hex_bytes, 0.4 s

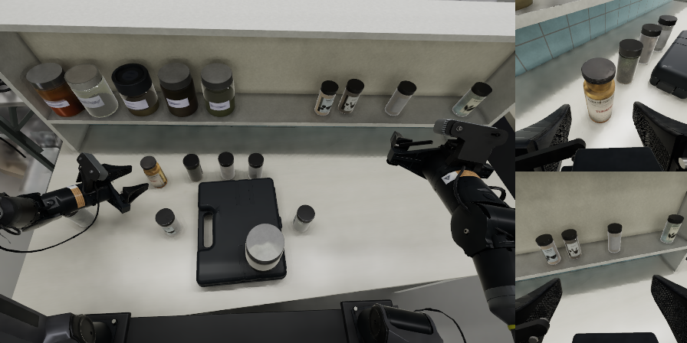R 333 388 303, 16 40 90, 98 2 -18, 99. L -305 606 336, 60 48 63, 72 0 -69, 70. Camera 694, 3 86 52, 100 -3 0

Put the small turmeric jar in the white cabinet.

8008008008008008000038088008028008008004C7
